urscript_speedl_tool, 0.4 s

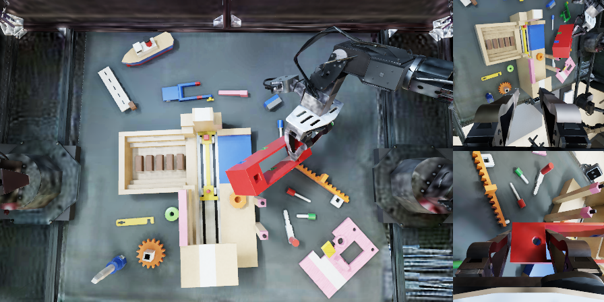R 163 568 75, -15 79 -60, -72 -50 -47, 46. L -247 305 2, 50 87 -3, 86 -50 -6, 26. Camera 699, 0 99 12, 100 0 0

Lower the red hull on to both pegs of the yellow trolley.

speedl(in_tool([-0.010, 0.028, 0.011, -0.31, 0.02, -0.40]), a=5) # right
rq_move(253) # right
speedl(in_tool([0.000, 0.000, 0.000, 0.00, 0.00, 0.00]), a=5) # left
rq_move(145) # left
